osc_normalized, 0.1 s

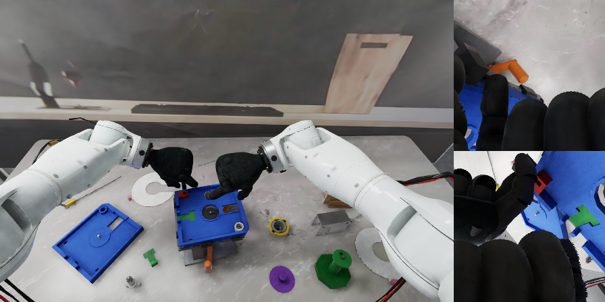R 495 -2 172, 0 24 -97, 18 -96 -24, 67, tips -23 -108 192, -6 -194 204, 2 -129 114, 45 -151 89, 21 -128 75. L 545 117 124, 2 -9 -100, 20 -98 9, 23, tips -21 145 203, -21 167 191, -16 130 115, -2 131 104, 11 127 97. Camera 86 -10 711, 72 0 -70, 1 -100 1

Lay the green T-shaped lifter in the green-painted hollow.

[0.000, 0.000, 0.000, 0.000, 0.000, 0.000, -0.40, 0.000, 0.000, 0.000, 0.000, 0.000, 0.000, 0.000, 0.000, 0.000, 0.000, 0.000, 0.000, 0.000, 0.000, 0.000, 0.000, 0.000, 0.070, 0.000, 0.000, 0.000, 0.47, 0.000, 0.000, 0.000, 0.000, 0.000, 0.000, 0.000, 0.000, 0.000, 0.000, 0.000, 0.000, 0.000, 0.000, 0.000]
